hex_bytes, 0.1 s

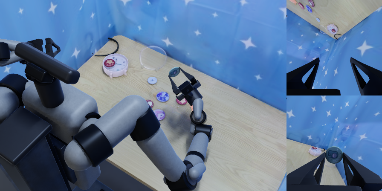R 126 966 876, -56 -27 79, 79 -48 39, 48. L -339 836 864, 41 65 65, -90 41 16, 89. Camera 1177, 0 78 62, 100 0 0

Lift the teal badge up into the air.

7FF8037F47EE80D7F5F59800800800800800800016
